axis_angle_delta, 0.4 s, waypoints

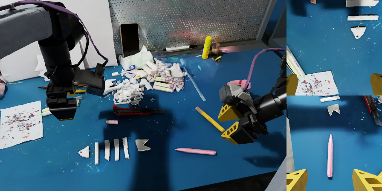R 265 -258 121, 11 72 -69, 99 -16 -2, 50. L 351 136 143, -1 1 -100, -100 -8 1, 83. Camera -90 -30 579, 72 -5 -69, -7 -100 0

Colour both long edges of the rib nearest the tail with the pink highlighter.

right position: 0.0 0.0 0.2; rotation: -0.63 -0.77 -0.04 0.5; gripper: 5.0
left position: 0.0 0.0 0.0; rotation: 0.18 0.60 -0.78 0.1; gripper: 8.4
